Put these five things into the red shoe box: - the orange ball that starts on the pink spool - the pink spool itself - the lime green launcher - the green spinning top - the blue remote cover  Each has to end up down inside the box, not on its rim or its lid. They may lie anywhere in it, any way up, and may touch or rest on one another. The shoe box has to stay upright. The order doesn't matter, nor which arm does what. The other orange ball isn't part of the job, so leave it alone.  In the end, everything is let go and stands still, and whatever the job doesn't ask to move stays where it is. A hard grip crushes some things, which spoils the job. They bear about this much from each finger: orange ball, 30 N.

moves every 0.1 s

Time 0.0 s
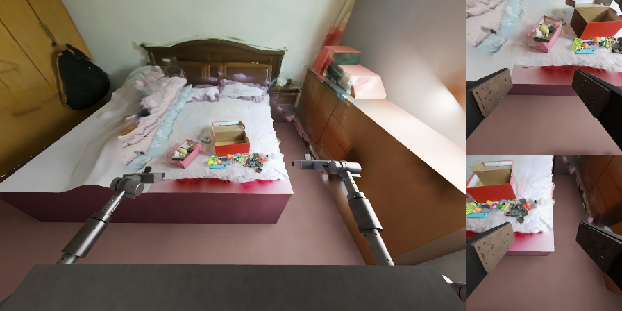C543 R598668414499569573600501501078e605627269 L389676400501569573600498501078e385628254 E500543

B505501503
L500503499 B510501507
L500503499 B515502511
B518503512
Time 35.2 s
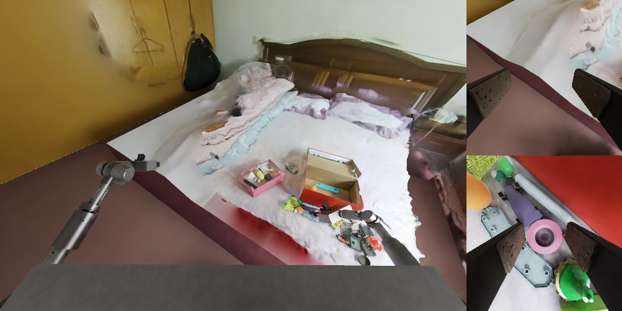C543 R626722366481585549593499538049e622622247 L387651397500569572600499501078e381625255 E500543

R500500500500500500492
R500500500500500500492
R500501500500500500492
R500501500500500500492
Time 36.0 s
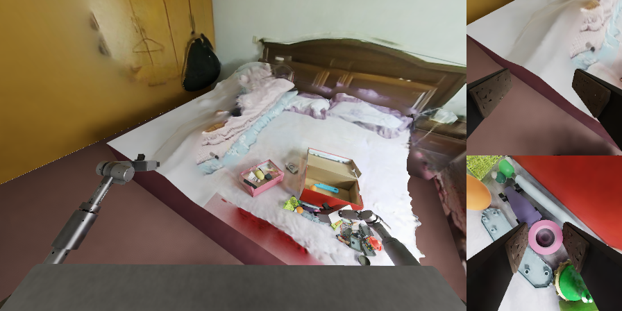C543 R626722366481585549593499538040e622622247 L387651397500569572600499501078e381625255 E500543

R500455500498511500500
R501446500499513499500
R501447499499513499500
R504453502498514499500
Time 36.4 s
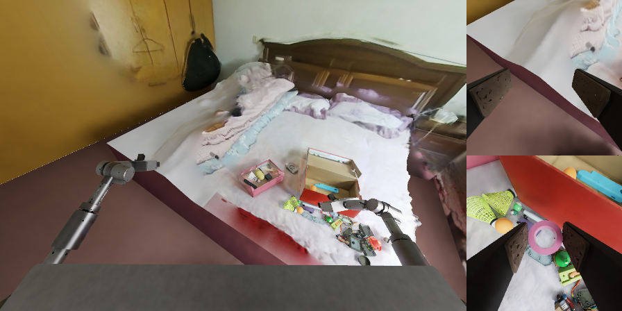C543 R626699367492586551599500517040e620622240 L387651397500569572600499501078e381625255 E500543

R507457507498516499500
R511466512498517500500
R512473515498517500500
R514479517498517500500
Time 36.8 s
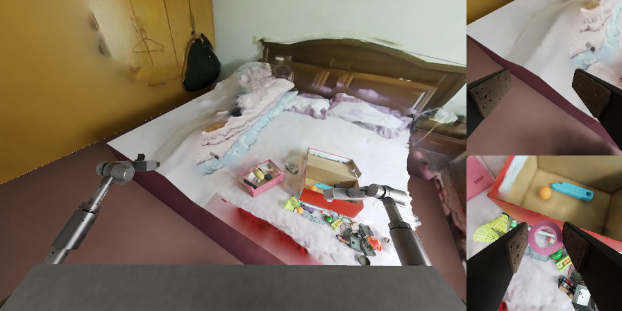C543 R631685372504588548600500491040e615623245 L387651397500569572600499501078e381625255 E500543

R514481519498517500500
R515483519498517499500
R515484520498517499500
R509490512499510500500
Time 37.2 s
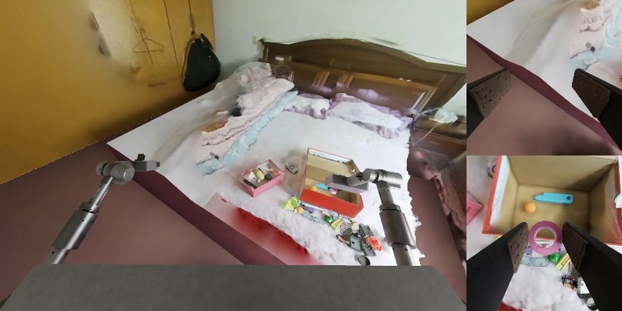C543 R637678380516589543595499467040e612624257 L387651397500569572600499501078e381625255 E500543

R502496504
hold
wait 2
R501503502e501500502
R505512508e503499507
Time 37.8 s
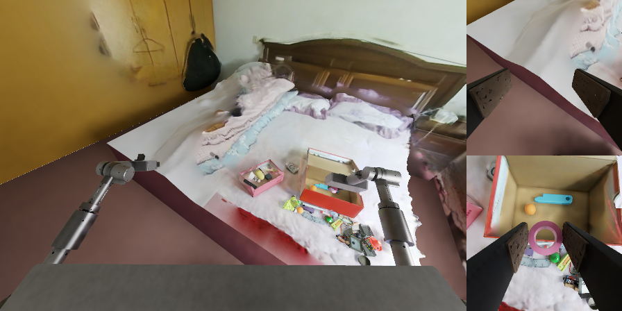C543 R638680380516589542594499466040e612624259 L387651397500569572600499501078e381625255 E500543

R509523516e505498514
R513531522500499500500e507496520
R517536524e508495524
R519540525e509493527
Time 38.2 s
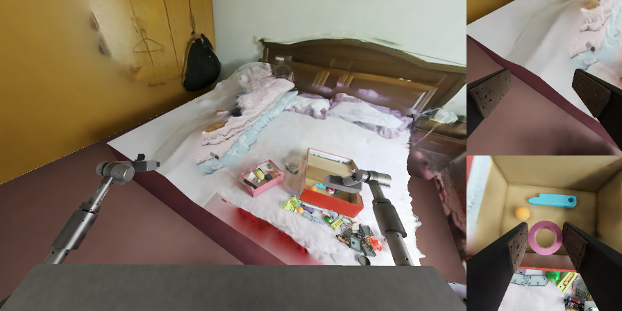C543 R643691387516589542594499467040e614622265 L387651397500569572600499501078e381625255 E500543

R518542524e510491529
R517540521e509490530
R516536517e508490528
R514532513e508489526
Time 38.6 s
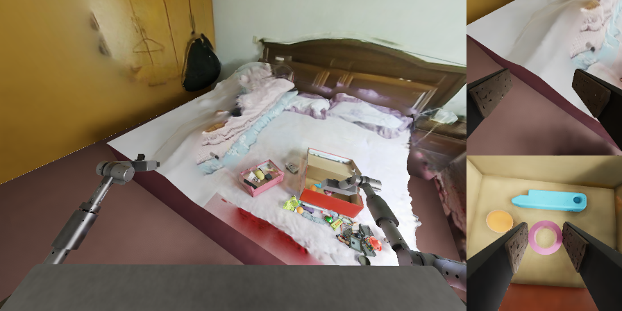C543 R651711396516589542594499467040e618618278 L387651397500569572600499501078e381625255 E500543

R511526510e507490522
R507519507500501500500e505492517
R504510504e502495510
R501503503e501498504
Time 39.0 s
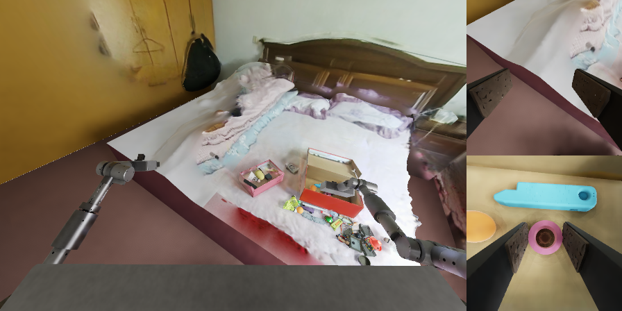C543 R653718398516589542594499466040e620615284 L387651397500569572600499501078e381625255 E500543

hold
hold
hold
hold
R500500500500500500514
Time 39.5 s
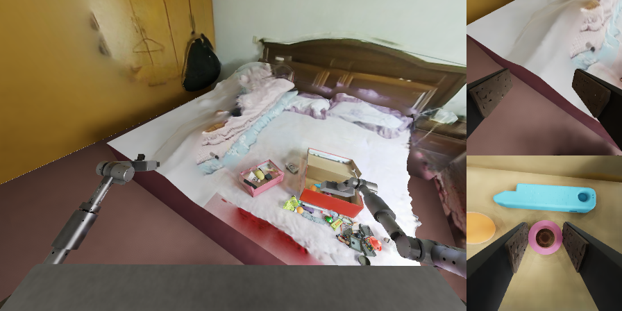C543 R653718398516589542594499466044e620615284 L387651397500569572600499501078e381625255 E500543

R501500500500500500512
hold
hold
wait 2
R497478493499504501500
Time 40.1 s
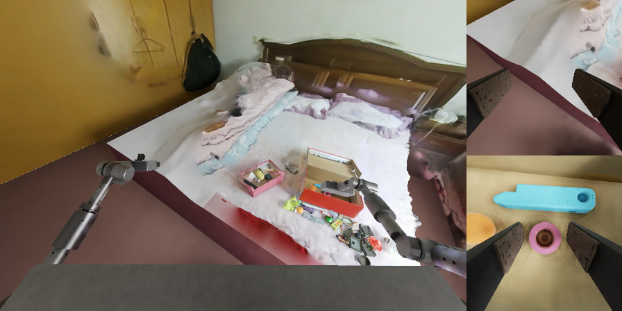C543 R653716398516589542594499465053e620615283 L387651397500569572600499501078e381625255 E500543

R494455487499508502500
R494449482499510501500
R494453476497510501500
R495461466497511502521
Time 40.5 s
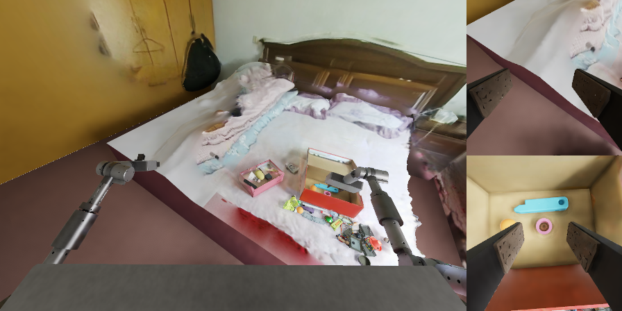C543 R651694391520590538587501452060e617620273 L387651397500569572600499501078e381625255 E500543

R497468457497513502521
R498485456497512502507
R500495462498509501500
R501499463498508501500
